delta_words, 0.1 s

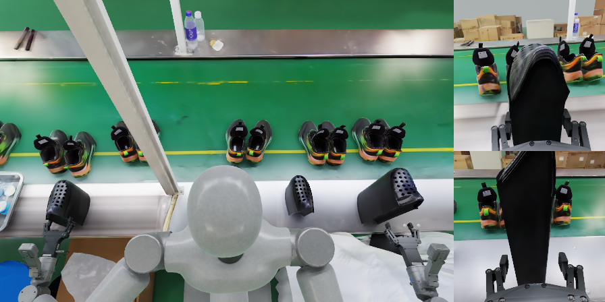R 614 954 203, 3 22 97, 100 -5 -2, 69. L -637 1046 245, 0 6 100, 100 0 0, 67. Camera 1185, 1 88 47, 100 -1 0

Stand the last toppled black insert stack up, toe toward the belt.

R right 0 open 1 L right 1 down 2 away 2 cw 1 open 4
